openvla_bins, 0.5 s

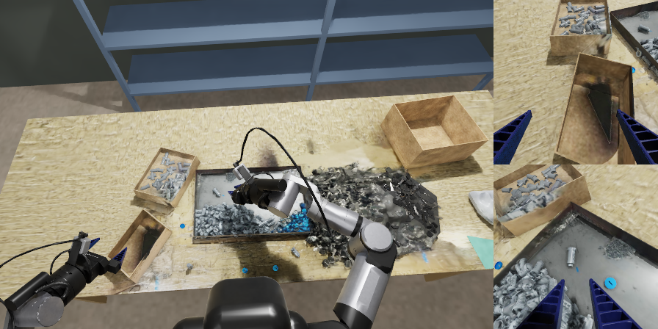R -52 93 1103, -63 -4 78, 67 -53 52, 31. L -446 263 977, 27 -39 88, 95 25 -19, 103. Camera 1105, -2 -48 -88

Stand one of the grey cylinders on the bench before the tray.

99 132 148 124 163 118 74 128 128 128 128 128 128 255
